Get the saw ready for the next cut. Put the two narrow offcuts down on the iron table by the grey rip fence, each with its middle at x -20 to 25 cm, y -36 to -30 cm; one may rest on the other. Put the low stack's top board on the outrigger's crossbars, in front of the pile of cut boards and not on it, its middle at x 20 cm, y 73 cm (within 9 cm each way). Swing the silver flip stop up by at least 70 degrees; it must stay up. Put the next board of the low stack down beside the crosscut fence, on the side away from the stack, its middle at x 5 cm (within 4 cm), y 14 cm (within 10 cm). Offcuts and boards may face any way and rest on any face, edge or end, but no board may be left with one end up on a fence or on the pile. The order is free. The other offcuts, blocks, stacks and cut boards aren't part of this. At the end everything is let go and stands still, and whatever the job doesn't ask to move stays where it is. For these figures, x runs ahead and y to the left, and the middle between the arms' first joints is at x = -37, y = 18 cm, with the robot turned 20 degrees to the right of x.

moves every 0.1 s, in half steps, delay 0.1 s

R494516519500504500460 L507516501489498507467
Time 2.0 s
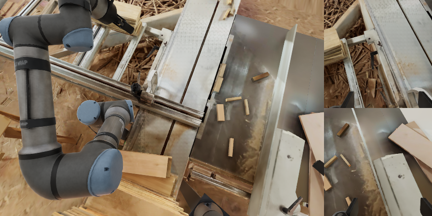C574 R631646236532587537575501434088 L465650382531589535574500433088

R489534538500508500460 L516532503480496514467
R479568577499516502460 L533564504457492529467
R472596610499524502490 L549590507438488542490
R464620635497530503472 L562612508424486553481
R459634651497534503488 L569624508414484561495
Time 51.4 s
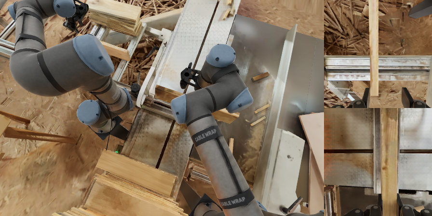C574 R541689314497600492537508592021 L389698421490599503462499407048

R528640600516500493490
R510672572511500496490
R497694550
R468668544
R442636540
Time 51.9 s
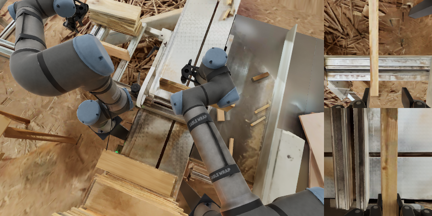C574 R544711328500600500537500593021 L389698421490599503462499407048

R422602539
R410580539
R423562532
R438550526
R459538518
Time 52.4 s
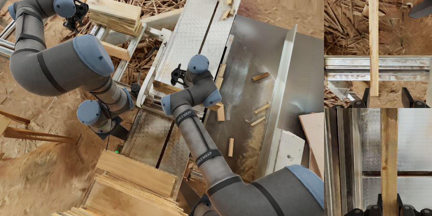C574 R533725333500600500537500593021 L389698421490599503462499407048

R471530512
R484518507
R490510505
R495506503
R496502502
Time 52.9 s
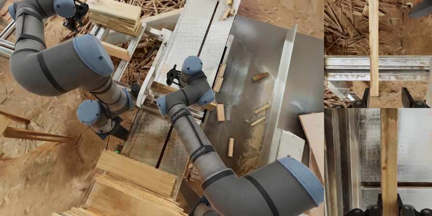C574 R530729334500600500537500593021 L389698421490599503462499407048

R496502502
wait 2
R499500502500500500527
R499500502500500500527
R499498502500500500527
R499498502500500500527
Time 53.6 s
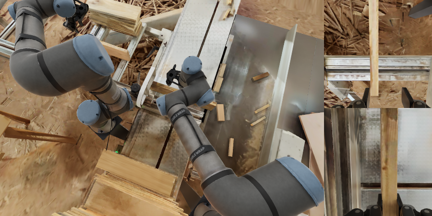C574 R530729334500600500537500593030 L389698421490599503462499407048

R499486502500500500518
R500476500
R501444498
R505416497
R516390493
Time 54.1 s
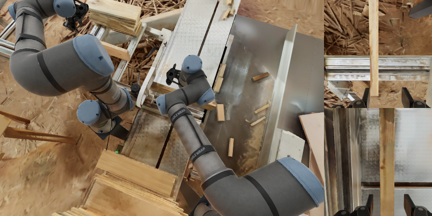C574 R530725334500600500537500593048 L389698421490599503462499407048

R527372489
R530386489
R527402489
R521434491
R512458495
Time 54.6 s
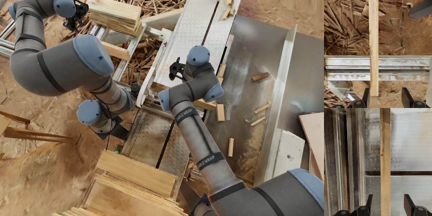C574 R533709333500600500537500593048 L389698421490599503462499407048

R507476498
R504486498
R503492500
R503494500
R500496500
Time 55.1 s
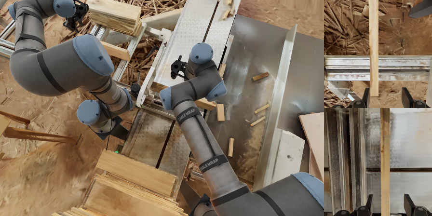C574 R534707333500600500537500593048 L389698421490599503462499407048

R500496500
R500496500
hold
hold
hold
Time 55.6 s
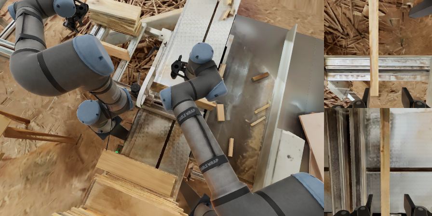C574 R534707333500600500537500593048 L389698421490599503462499407048

hold
hold
hold
hold
hold
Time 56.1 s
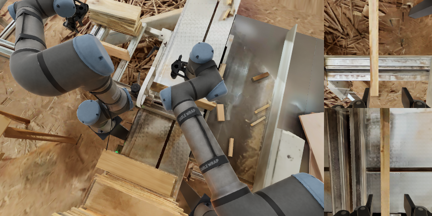C574 R534706333500600500537500593048 L389698421490599503462499407048

done
